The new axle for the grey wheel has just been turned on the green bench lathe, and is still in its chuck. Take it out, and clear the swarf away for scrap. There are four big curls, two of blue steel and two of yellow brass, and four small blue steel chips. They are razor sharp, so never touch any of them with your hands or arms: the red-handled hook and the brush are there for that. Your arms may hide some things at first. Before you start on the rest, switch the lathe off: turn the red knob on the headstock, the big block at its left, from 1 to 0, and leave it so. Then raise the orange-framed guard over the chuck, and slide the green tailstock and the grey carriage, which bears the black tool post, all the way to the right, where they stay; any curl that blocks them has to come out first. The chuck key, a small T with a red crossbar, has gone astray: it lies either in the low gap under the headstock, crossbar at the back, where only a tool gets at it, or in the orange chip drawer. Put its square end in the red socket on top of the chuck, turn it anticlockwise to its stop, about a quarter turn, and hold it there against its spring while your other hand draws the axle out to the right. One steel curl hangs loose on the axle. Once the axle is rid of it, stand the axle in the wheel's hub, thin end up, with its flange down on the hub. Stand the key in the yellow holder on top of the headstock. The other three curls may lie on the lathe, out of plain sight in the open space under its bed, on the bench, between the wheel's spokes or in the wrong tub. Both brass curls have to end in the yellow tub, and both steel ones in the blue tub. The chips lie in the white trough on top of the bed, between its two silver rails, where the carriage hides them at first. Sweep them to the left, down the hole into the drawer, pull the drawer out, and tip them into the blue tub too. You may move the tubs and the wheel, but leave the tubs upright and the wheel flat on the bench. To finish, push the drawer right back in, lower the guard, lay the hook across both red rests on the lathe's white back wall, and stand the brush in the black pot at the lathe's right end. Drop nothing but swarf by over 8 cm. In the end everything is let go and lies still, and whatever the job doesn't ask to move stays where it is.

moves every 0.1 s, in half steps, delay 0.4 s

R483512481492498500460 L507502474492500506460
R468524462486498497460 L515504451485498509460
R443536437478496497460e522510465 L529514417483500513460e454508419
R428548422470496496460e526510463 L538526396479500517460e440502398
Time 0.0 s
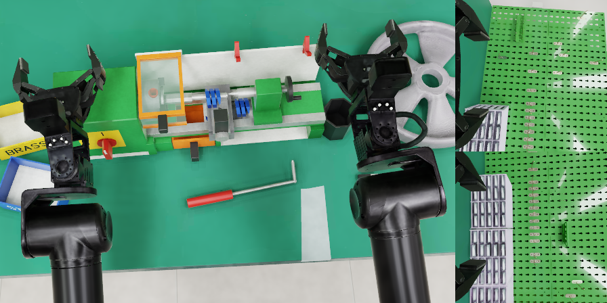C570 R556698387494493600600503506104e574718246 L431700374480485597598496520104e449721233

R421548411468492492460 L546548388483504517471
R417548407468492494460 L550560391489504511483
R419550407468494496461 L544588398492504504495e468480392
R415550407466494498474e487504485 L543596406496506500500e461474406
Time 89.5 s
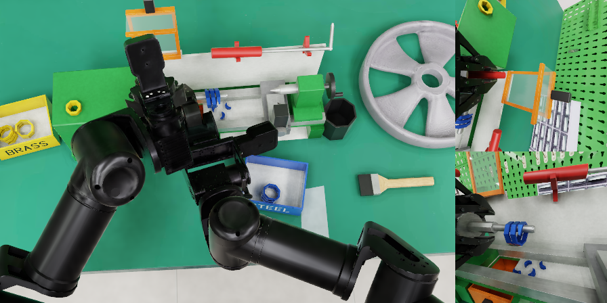C570 R480740369468538586504592461037e562703270 L468717366474561575595502531013e434704261

R500500500502500500462
R500500500502500500462
R500502500500498500474
R500502500500498500481
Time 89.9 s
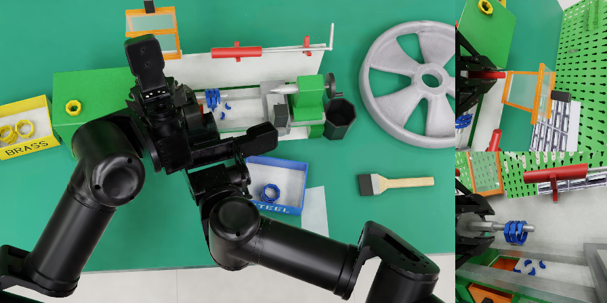C570 R480740369468538586504592461037e562703270 L468717366474561575595502531013e434704261

R500502500500500500481
R500500500500500500481
hold
hold
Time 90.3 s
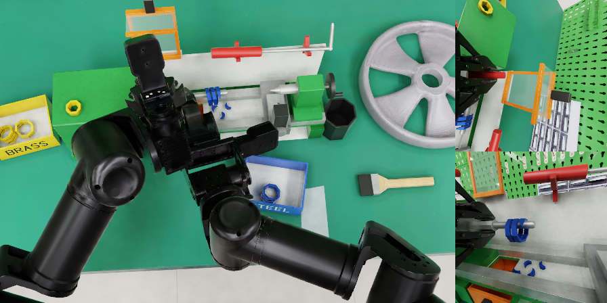C570 R480740369467538587504592461020e562703270 L468717366474561575595502531013e434704261

R518500501
R538500502
R550500505
R550498505
R550498501
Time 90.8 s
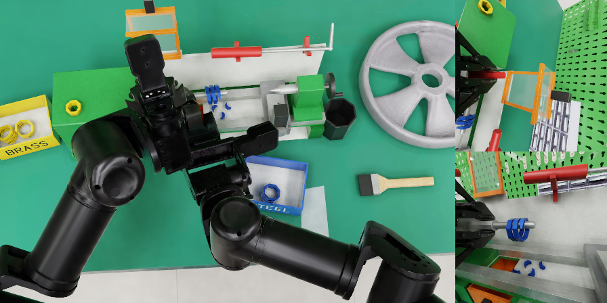C570 R481740369467538587504592461020e563703270 L468717366474561575595502531013e434704261

R550496497
R534488472
R517480449
R505486418498498502490
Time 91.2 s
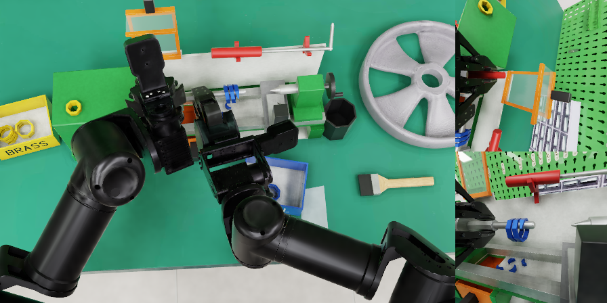C570 R490740370467538587504592461020e572704269 L468717366474561575595502531013e434704261

R509494402496496500490
R516504387498498500490 L500504502500514498490
R523506381 L502504502500530498490
R517528403498502500490 L500498500498530500490
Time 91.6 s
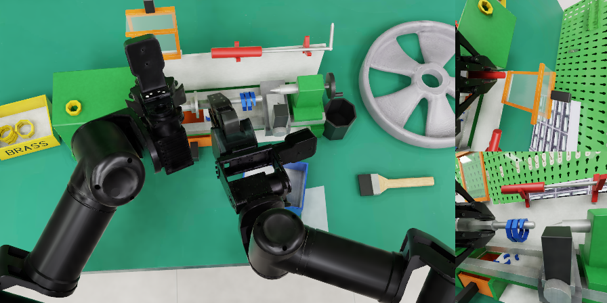C570 R497738363468538587504592461020e581706266 L468717366474561575595501531013e433704261

R514538435500506502490e503532446 L500492498498526500490
R506546466e493530450 L500470500500514500490
R499560482 L498448500
R500536496 L494440502
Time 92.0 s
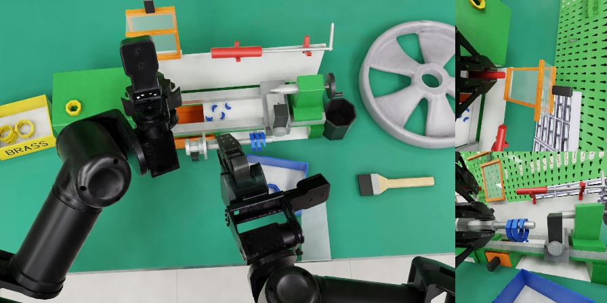C570 R501738342469538587504592461020e588709259 L469718367485561578598501519013e429702260

R500510498 L488444501
R496494502 L458464494
R496494502 L429480486
R498494502 L401494478
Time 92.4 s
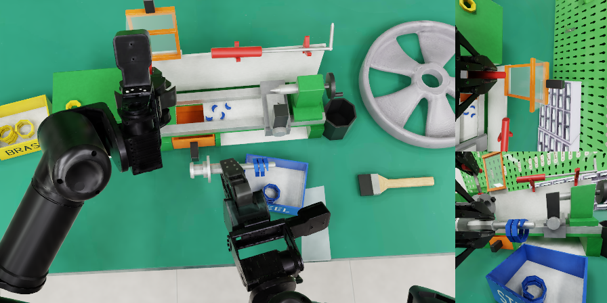C570 R502747336470538588503592461020e588714251 L469712366492562578600501510013e424699261

R498496502 L393498472
R498496500 L391500472e441492445
L399502472e449490445
L419510481
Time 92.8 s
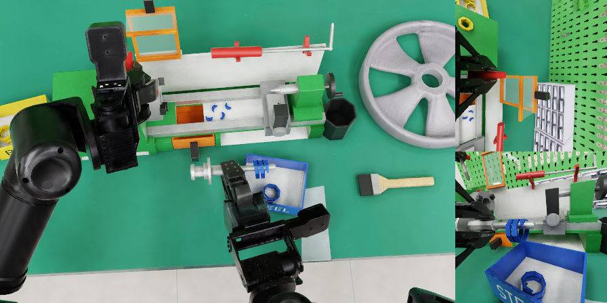C570 R503748336471538588503592461020e588714250 L460705364493562579600500509013e419696259

L436516490
L466512494
L484504497
L496502500
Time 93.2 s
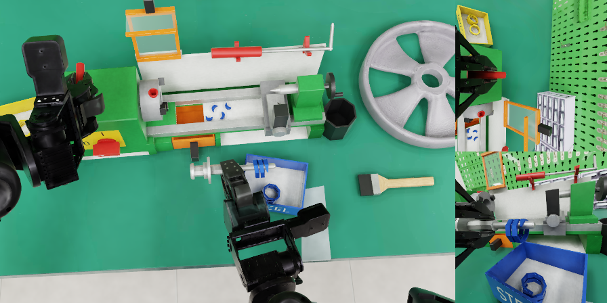C570 R502748336470538588502592461020e588714250 L441705359493561579600500509013e407694250

L496500500
L496500500
L496500502
hold
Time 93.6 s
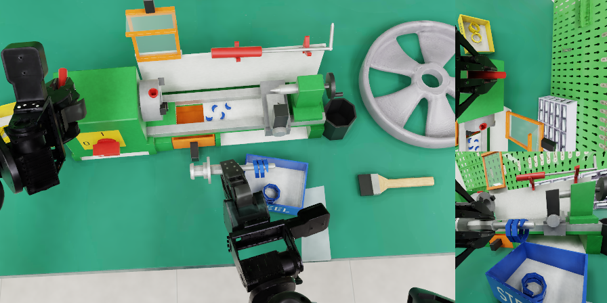C570 R502747336470538588502592461020e588714250 L435707358492562578600501510013e404693246

hold
hold
hold
R500496500499500514490 L500512498
R502492500498500528490 L500524496498502498490
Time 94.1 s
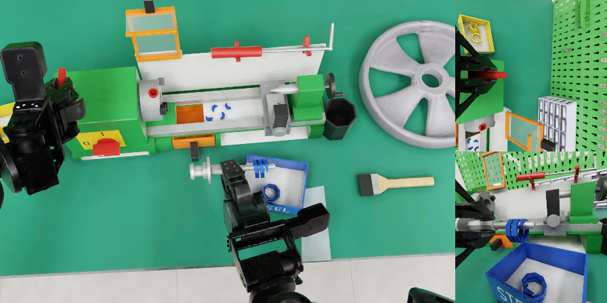C570 R502747336470538588502592461020e588715249 L435707358492561578599501510013e404693246

R510494501496502540490 L502532496
R512494501495502546490 L498532498
R516494501495502548490 L502534498
R520494501495502546490 L504534496
R524494501495504546490 L504530494
R526498503495502546490e509508448 L504512496
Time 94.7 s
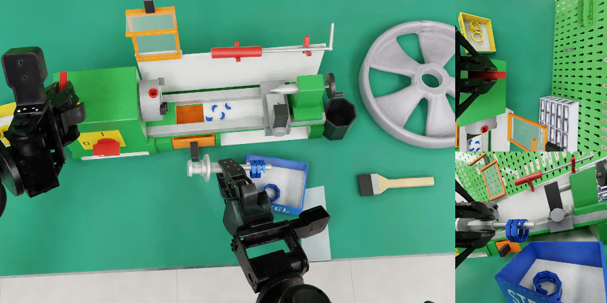C570 R501745336461530587481590460020e591716243 L434711358493562578600500509013e404694244

R528500504495502546490e505508450 L504502500
R532502502495504546490 L504502500
R524502501496502536490 L504502500
R518504501497500526490 L504502500
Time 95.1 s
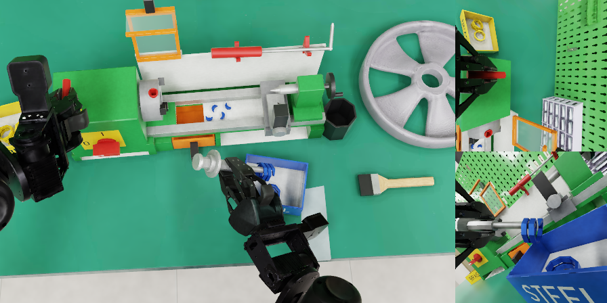C570 R503741336453516587451576458020e595717234 L434715357493562578600500509013e404695243

R510502501499500514490e483508475
R506506502e483508479
R502506500
hold
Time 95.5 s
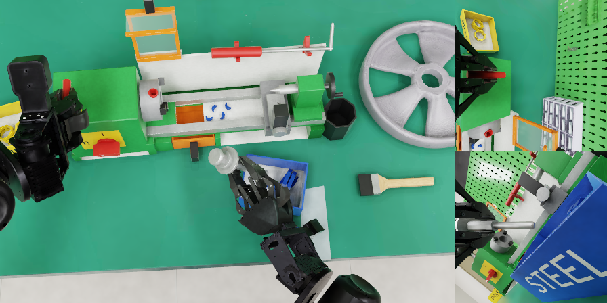C570 R507740336450504587430557457020e596718227 L434716357493562578600500509013e404695243

hold
hold
hold
hold
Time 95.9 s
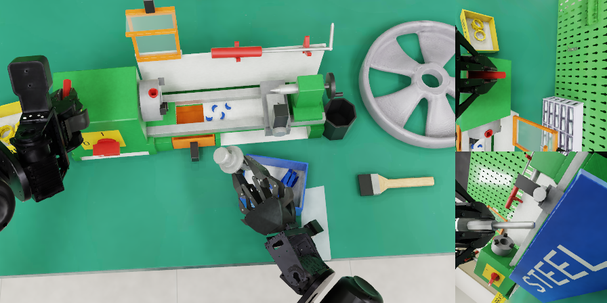C570 R509740336450502587428555458020e594719225 L434716357493562578600500509013e404695243

R500470500 L502500500500500500524
R500440500500500498490 L502500500500500500524
R510434507505500482490 L498500500500500500519
R515448513510500465490e508498500 L496498500500500500506
R533446526513500447490e519490519 L497482484
R548444535514500437490 L498466470
R575440548516498427490 L498458460
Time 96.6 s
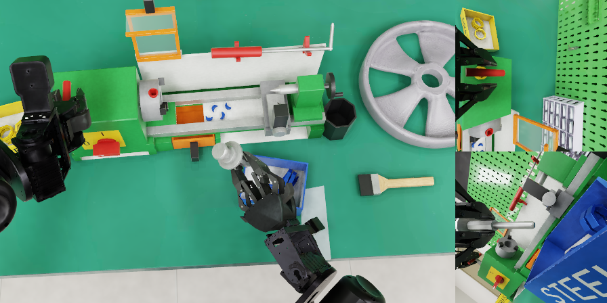C570 R509734336450504587430557457020e595719225 L435716357493562578600500509032e404695243

R593440559514496421490 L498456456
R608448566514496423490 L498460462
R612452570514496429490e575426556 L498468470
R620468569510496434490e568428538 L497484482
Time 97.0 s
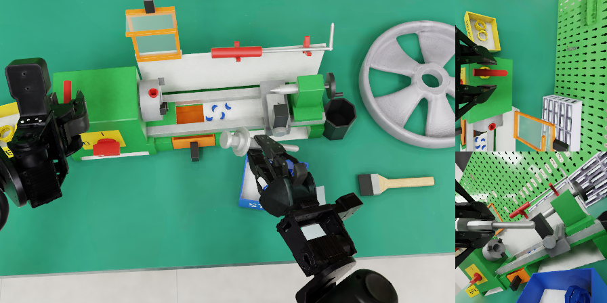C570 R517726342454518587460583462020e602715230 L436711353494563578600499509035e403694241

R626476571509496438490 L494496494
R632482571509496440490 L496502498
R630488571509496442490 L496502498
R630496569509496442490 L498502498
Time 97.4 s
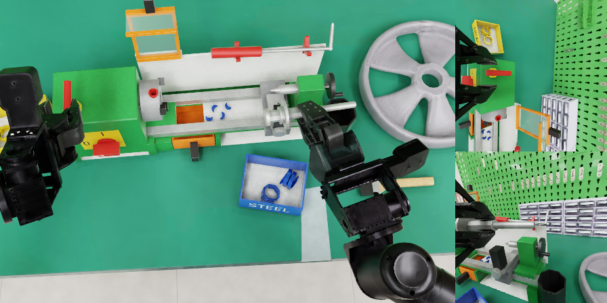C570 R538719354465535587512594467020e617702243 L436704346494562578600499509035e400693239

R630502567507496442490 L498502500
R630510567509498442490
R630512567511496443490e503480516
R625528563511496441490
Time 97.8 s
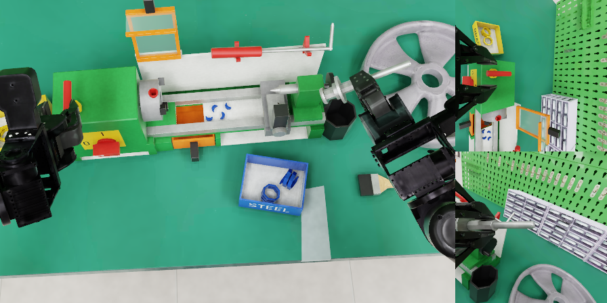C570 R563717367477542588551582474020e627688248 L436704346493562578600499509035e400692238

R625534565515498439490
R601548556515498439490
R588556547517502439490
R556558533515502451490
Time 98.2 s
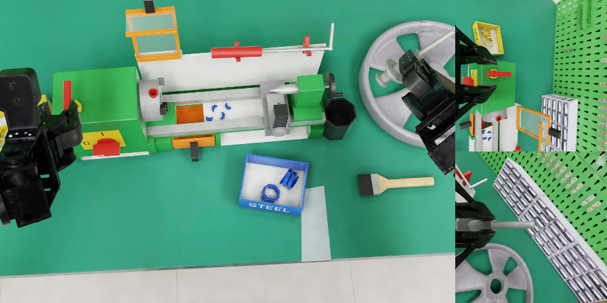C570 R588722380492543590583553482020e630681252 L436704346493562578600500509035e400692238

R533556522512502461490
R515554513509500478490
R504558504502500494490
R504536500
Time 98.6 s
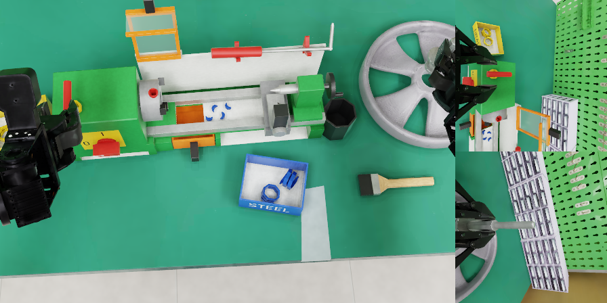C570 R609731390508531595598514487020e624684257 L436704346493562578600500509035e400692238

R502512500
R502496502
R500496502
R500494502
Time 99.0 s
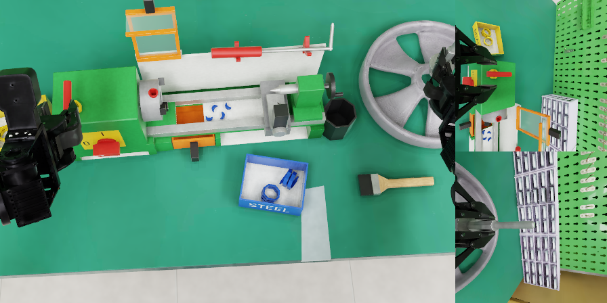C570 R612742393513525596599501487020e617690261 L436704346493562578600500509035e400692238

hold
hold
R500512500
R500528500
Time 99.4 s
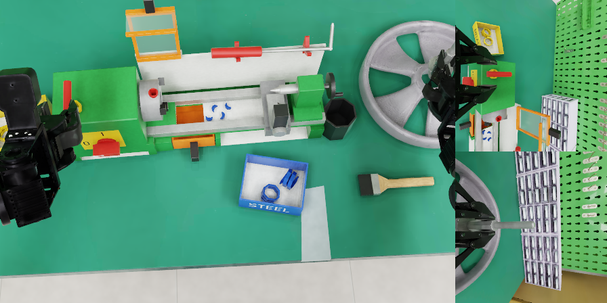C570 R612743393513525596599501487020e616691261 L436704346493562578600500509035e400692238

R498542498
R498548496
R500548496
R500548496
R500530496
